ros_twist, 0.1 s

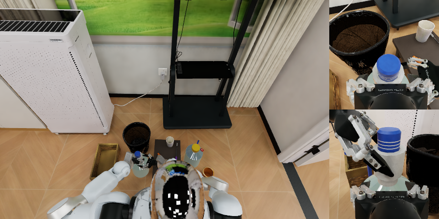R 442 218 210, 27 84 -47, 95 -31 -1, 85. L 451 228 264, 62 -20 -76, -31 -95 -1, 95. Camera -104 36 1549, 63 0 -78, 4 -100 2

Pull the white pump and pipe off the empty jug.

right_twist: {linear: {x: -0.009, y: -0.015, z: -0.019}, angular: {x: 0.00, y: 0.00, z: 0.00}}
right_gripper: {position: 0.084}
left_twist: {linear: {x: 0.006, y: 0.005, z: 0.009}, angular: {x: 0.03, y: -0.01, z: -0.02}}
left_gripper: {position: 0.055}
